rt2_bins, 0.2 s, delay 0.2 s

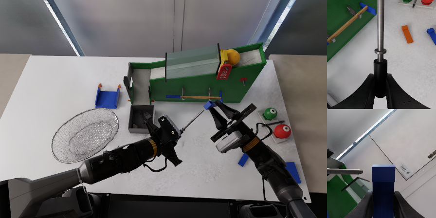R 290 -128 346, 73 67 13, 35 -53 77, 23. L 223 -12 248, 52 -55 -65, -78 -62 -9, 14. Camera 3 0 875, 46 5 -89, 6 -100 -2

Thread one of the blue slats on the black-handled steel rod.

0 127 129 126 129 130 128 224 128 128 128 128 128 128 255
